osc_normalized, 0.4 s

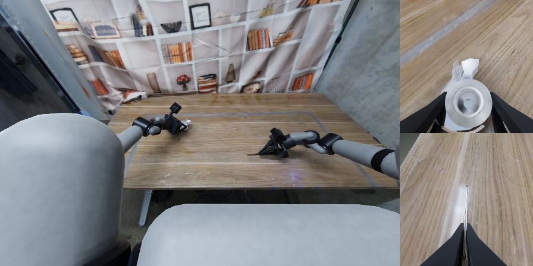R 449 -219 38, -10 82 -56, 99 13 1, 4. L 629 158 46, 57 -59 -57, -72 -69 0, 47. Base. Camera 65 58 560, 70 1 -71, 0 -100 0

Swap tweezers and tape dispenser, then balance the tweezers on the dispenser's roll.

[0.058, 0.077, 0.115, 0.002, -0.022, 0.011, 1.00, -0.037, -0.100, 0.098, -0.006, -0.011, -0.019, 0.95, 0.000, 0.000, 0.000]
